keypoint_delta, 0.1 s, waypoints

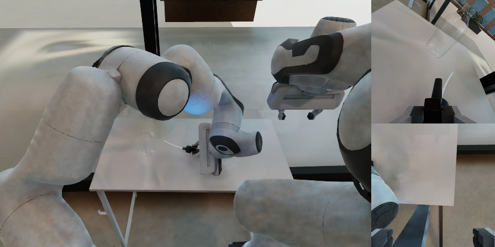R 343 479 545, -1 100 -3, 100 2 4, 78. L 46 742 632, -71 60 38, -2 -56 83, 15. Camera 814, 1 69 73, 100 -1 0

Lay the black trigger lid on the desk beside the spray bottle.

R500500500501501500501500499 L505505505497503492498498499
